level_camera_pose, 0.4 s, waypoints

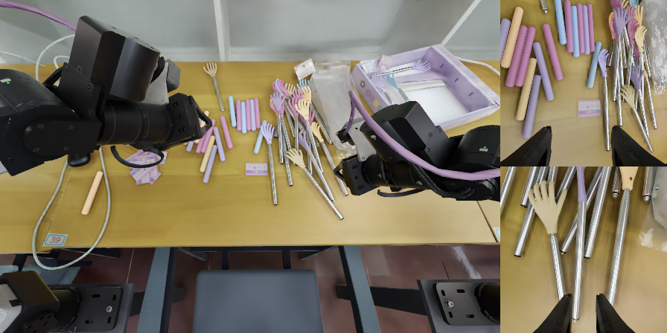R 203 444 214, -25 88 41, 91 8 40, 16. L -96 346 256, 42 75 51, 87 -48 -1, 41. Camera 530, 1 89 45, 100 -1 0
R551611303475588541591508540016 L476587314542575551587452499041

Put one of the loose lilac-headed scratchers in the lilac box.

R546611306473584547593509536015 L477586315543573553586449500040
